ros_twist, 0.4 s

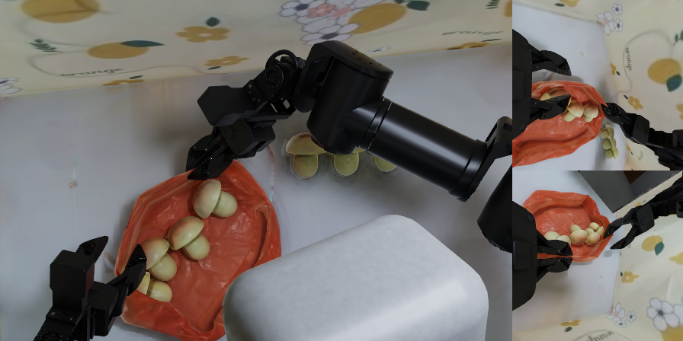R 363 125 90, -29 68 -68, 94 34 -6, 1. L 261 250 99, 66 -27 -70, -38 -93 0, 47. Camera 119 55 1105, 22 -3 -97, -14 -99 0

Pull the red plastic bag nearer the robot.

right_twist: {linear: {x: 0.000, y: 0.000, z: 0.000}, angular: {x: 0.00, y: 0.00, z: 0.00}}
right_gripper: {position: 0.000}
left_twist: {linear: {x: 0.010, y: -0.002, z: -0.028}, angular: {x: 0.00, y: -0.01, z: -0.02}}
left_gripper: {position: 0.046}
